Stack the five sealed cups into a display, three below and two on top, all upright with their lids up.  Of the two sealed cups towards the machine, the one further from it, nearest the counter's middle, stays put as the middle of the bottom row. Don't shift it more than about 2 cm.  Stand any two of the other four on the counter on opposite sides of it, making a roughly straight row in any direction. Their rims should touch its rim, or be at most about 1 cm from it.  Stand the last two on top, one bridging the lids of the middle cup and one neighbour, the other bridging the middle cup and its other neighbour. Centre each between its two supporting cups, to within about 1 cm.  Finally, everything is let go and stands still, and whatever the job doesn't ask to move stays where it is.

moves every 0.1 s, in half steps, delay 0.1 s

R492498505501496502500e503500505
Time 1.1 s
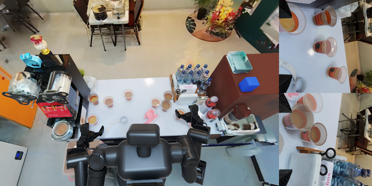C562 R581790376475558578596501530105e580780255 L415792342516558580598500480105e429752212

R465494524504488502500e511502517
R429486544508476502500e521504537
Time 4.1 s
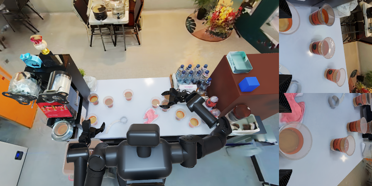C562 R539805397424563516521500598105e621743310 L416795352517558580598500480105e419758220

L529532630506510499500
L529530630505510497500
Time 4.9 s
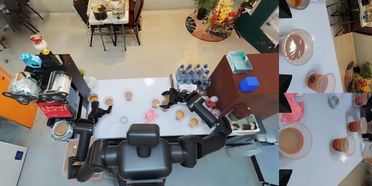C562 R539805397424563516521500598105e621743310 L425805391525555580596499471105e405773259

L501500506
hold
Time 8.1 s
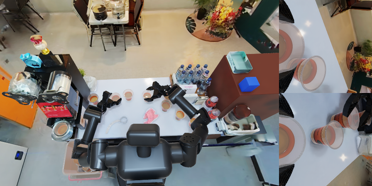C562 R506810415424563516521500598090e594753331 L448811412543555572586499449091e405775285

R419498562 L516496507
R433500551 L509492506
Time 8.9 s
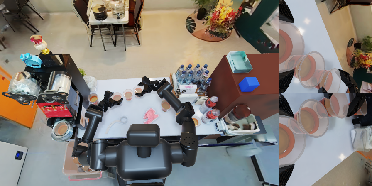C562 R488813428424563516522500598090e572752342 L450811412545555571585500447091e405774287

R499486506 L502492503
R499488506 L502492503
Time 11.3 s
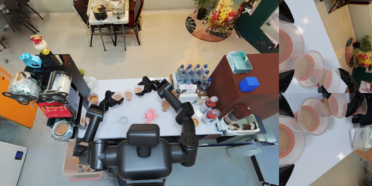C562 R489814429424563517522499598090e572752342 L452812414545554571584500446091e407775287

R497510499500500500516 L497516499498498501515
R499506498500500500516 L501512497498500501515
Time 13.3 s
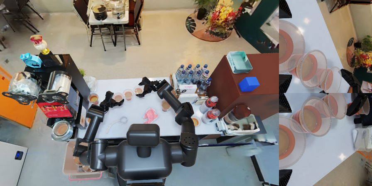C562 R489815428424563517521500598106e573752341 L452814412545555571584500446105e406775286

R564446493501518502500 L468432437
R585458492504534502500 L469438420502508499500
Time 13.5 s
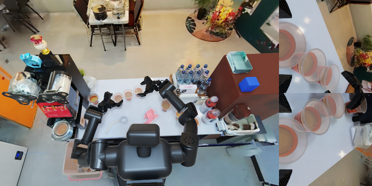C562 R494810428425563521526500596106e580752339 L449808407545555570584499446105e403774282

R591472495505548504500 L478452408502514499500
R590490486502554503500 L485470415501510502500
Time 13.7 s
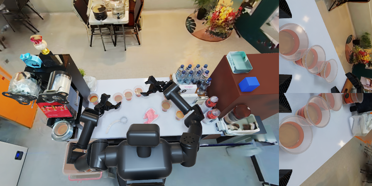C562 R504806429429562533541498591106e589754334 L447802399548554569582499443105e399771275

R585496489502556503500 L491478425501506502500
R581498487503554505500 L498488447
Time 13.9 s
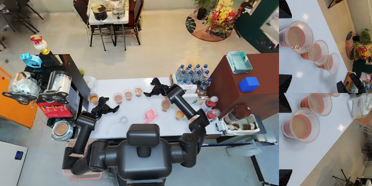C562 R511805428435562544555497584106e595756328 L446800393550554568581500441105e396769270

R581500487502552503500 L496496467
R578498482502554503500 L499498484
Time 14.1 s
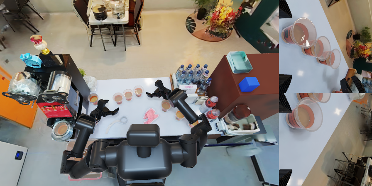C562 R522805428448560561574497567106e599762319 L445799386551554567580500440105e395767263

R576494481503556505500 L501498494
R570494473503554505500 L500496500
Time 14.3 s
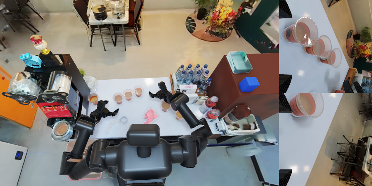C562 R530804427461559571586496550106e599766313 L445799385551555567580500440105e395767262

R572490472502554503500 L500496500
R571488463503554505500
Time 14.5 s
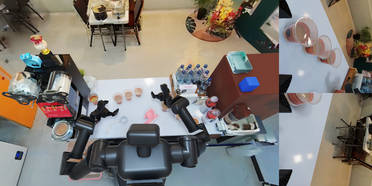C562 R538804424476558578595496532106e597771306 L445799385551555567580500440105e395767262

R571486458503554505500
R565498450503552505500
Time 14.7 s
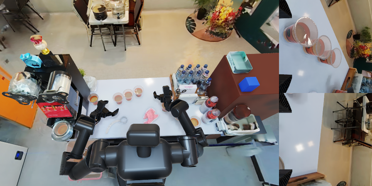C562 R546802421492556582599497512106e593776300 L445799385551555567580500440105e395767262

R563504446503552505500
R550520448500542504500
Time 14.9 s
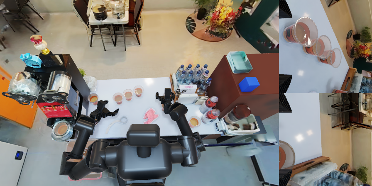C562 R553801416508555583600498492106e588780294 L445799385551554567580500440105e395767262

R537524453500530504500e483512450
R525520465501520502500e498504466
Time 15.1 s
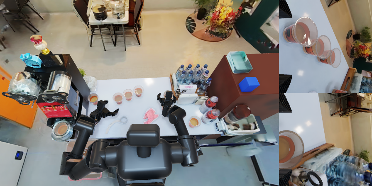C562 R558803411519555582598499478106e584782288 L445799385551554567580500440105e395767262

R513518475500512500500
R504510488
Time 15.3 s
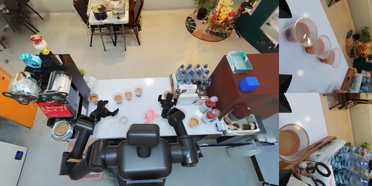C562 R560805409523554581596500473106e584783285 L445798385551554567580500440105e395767262

R500504496
hold
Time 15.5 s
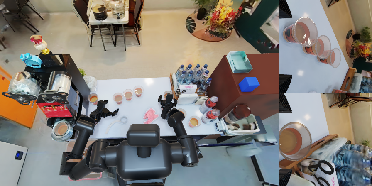C562 R561806407525554580596500471106e583783284 L445798385551554567580500440105e395767262

hold
R507510515
R511520529
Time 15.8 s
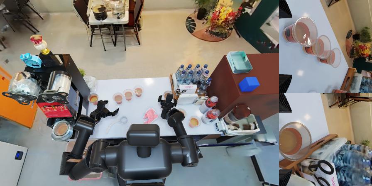C562 R561806408525554580596500471106e583783284 L445798385551554567580500440105e395767262

R518532548
R521540560
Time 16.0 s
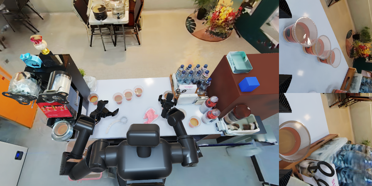C562 R562809411525554580596500471106e583783286 L445798385551554567580500440105e395767262

R520534551
R514522534
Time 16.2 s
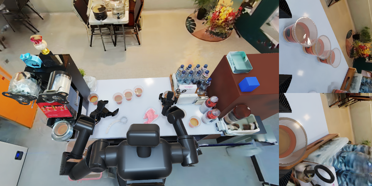C562 R564813417525554580596500471106e583783290 L445798385551554567580500440105e395767262

R506510517500500500481e512492519
R503504508500500500481e514494510
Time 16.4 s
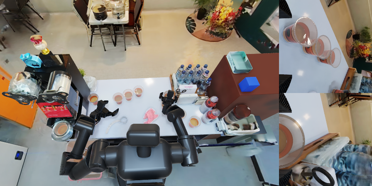C562 R565815420525555580596500470104e583782292 L445798385551554567580500440105e395767262

R502500503499500498484
R501500502500500500492
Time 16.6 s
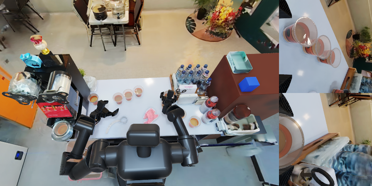C562 R565815420525554580595500470093e584782293 L445798385551554567580500440105e395767262

R501502502500500500495
R502502499500500500495
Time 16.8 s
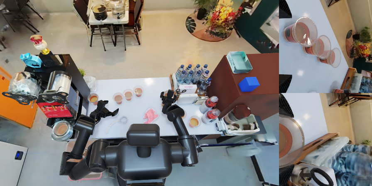C562 R565815421525554580595500470091e584782293 L445798385551554567580500440105e395767262

hold
R490492504500500500506
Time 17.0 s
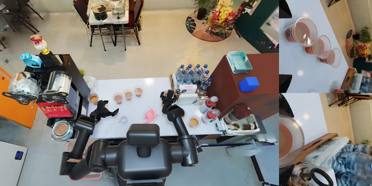C562 R565815421525554580595500470091e584782293 L445798385551554567580500440105e395767262

R478482507
R441454515500490500500
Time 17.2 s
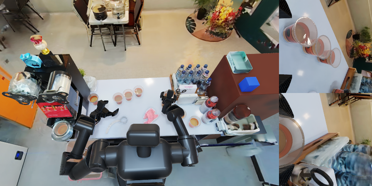C562 R565815421526554580595500470091e584782293 L445798385551554567580500440105e395767262

R414432521501480502500
R393416522504466502500
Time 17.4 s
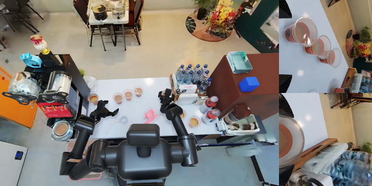C562 R558810422522556580597499474091e582781297 L445798385551554567580500440105e395767262

R387418516503458501500e518476555
R385418513504452500500e524470561
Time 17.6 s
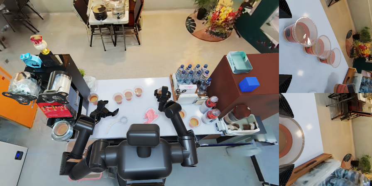C562 R546803423510556582599500488091e582780302 L445798385551554567580500440105e395767262

R388418513503450498500
R383426505503448498500
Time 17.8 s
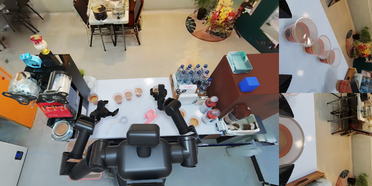C562 R534796424495556583600500506091e584777308 L445798385551554567580500440105e395767262

R380430504504448500500
R375444496503444501500
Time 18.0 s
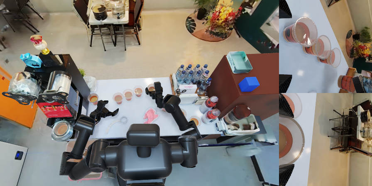C562 R521790424479555581597500525091e585773314 L445798385551554567580500440105e395767262

R375452493502444499500
R377466487503446498500
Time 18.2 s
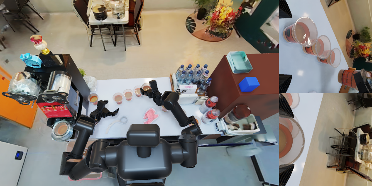C562 R507785422462555574589501545091e585769321 L445798385551554567580500440105e395767262

R375474484503446498500
R373490478502448499500
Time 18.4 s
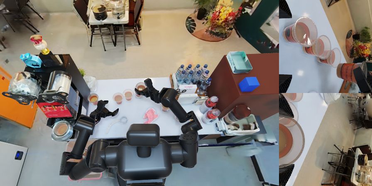C562 R494782420448554566579501562091e584764327 L445798385551554567580500440105e395767262

R373494478502450499500
R375504481502454499500
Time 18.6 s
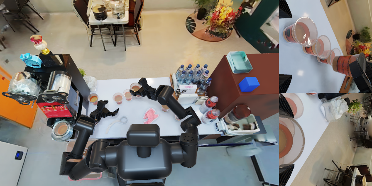C562 R480782418436554555565501576091e582760333 L445798385551554567580500440105e395767262

R382510489502460499500
R402516495502468499500
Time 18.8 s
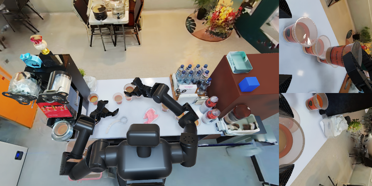C562 R468782415428554543552501585091e577756338 L445798385551554567580500440105e395767262

R425520500501476497500
R454516505501488497500
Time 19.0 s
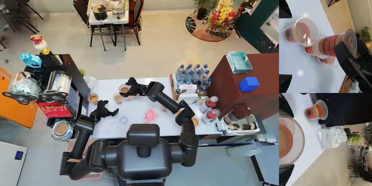C562 R458784415424554535542500591091e571753341 L445798385551554567580500440105e395767262

R471508506500494500500
R486502504
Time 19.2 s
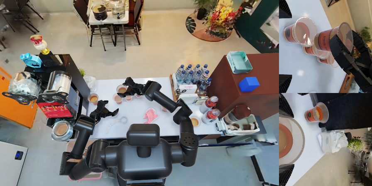C562 R454786415423555532539500592091e568751343 L445798385551554567580500440105e395767262

R498498504e501490506
R499496503e506490506
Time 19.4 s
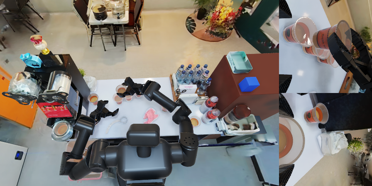C562 R452787415422555531538501593091e567751343 L445798385551554567580500440105e395767262

R503496505
R502496503
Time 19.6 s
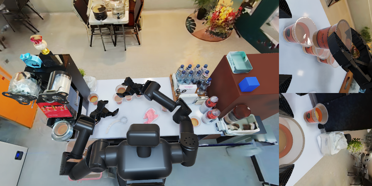C562 R452787415422555532538500593091e567750344 L445798385551554567580500440105e395767262

R502496503
R502496503
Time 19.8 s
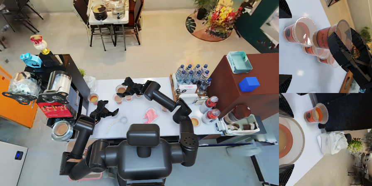C562 R453787415422555532538500593090e567750344 L445798385551554567580500440105e395767262

R501496502
R501496502
R501496502
R501496502
R501496502
R501496502
R501496502
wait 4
R504510502
R507520503
R507530503
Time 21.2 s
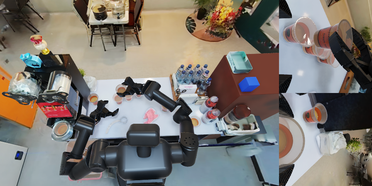C562 R453786416422554532538500593090e568750344 L445798385551554567580500440105e395767262

R503530498
R501518497499500498515
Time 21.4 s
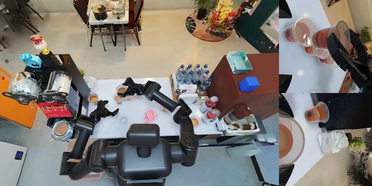C562 R453789416422554532538500592090e568751343 L445798385551554567580500440105e395767262

R501512497500500500515
R500508500500500500513
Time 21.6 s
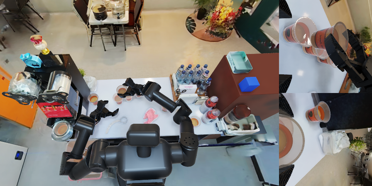C562 R453790416422554532538500592095e568751343 L445798385551554567580500440105e395767262

R502510499499500498507e505492504
R503508498e503492505
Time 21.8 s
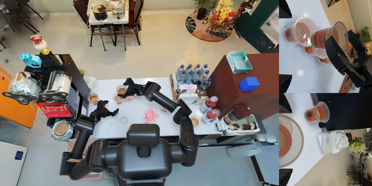C562 R453790416422553532538500593105e568751343 L445798385551554567580500440105e395767262

R504508500
R502510499
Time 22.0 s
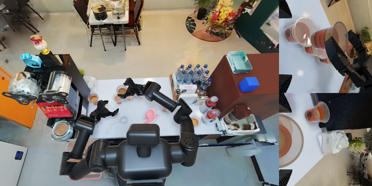C562 R453790416422554532538500593106e568750343 L445798385551554567580500440105e395767262

R502510499
R502508499
R502508499
R502508499
R501508497
R501508497
R502508499
R502508499
R510496494
R521484489
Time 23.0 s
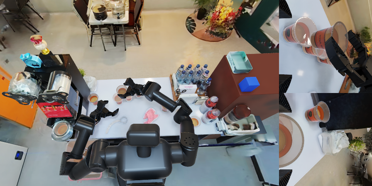C562 R453790416422554532538500593106e569750343 L445798385551554567580500440105e395767262

R547470485
R567464479
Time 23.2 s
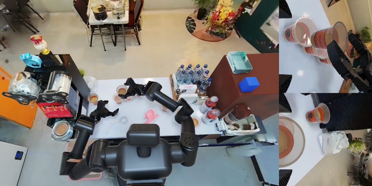C562 R456787414422554532538500593106e572750343 L445798385551554567580500440105e395767262

R598482472502506499500
R618502466500508500500
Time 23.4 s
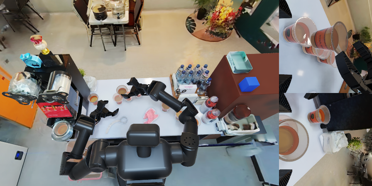C562 R464783412422554533538500592106e580749341 L445798385551554567580500440105e395767262

R629526462498508497500
R629532465499510498500
